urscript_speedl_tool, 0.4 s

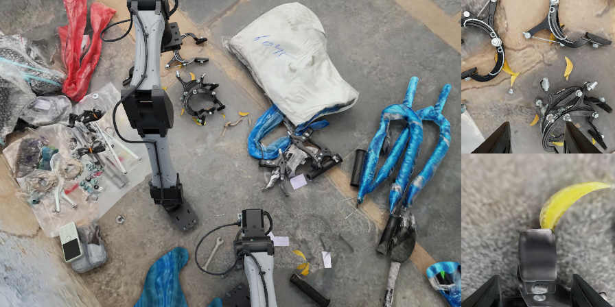R 61 1039 -13, 0 100 -3, 99 0 14, 50. L -193 866 566, -5 99 15, 96 0 27, 39. Camera 1068, 0 96 27, 100 0 0

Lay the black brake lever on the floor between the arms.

speedl(in_tool([0.035, 0.010, -0.116, 0.01, 0.02, 0.68]), a=5) # right
rq_move(151) # right
speedl(in_tool([0.000, 0.000, 0.000, 0.00, 0.00, 0.00]), a=5) # left
rq_move(150) # left
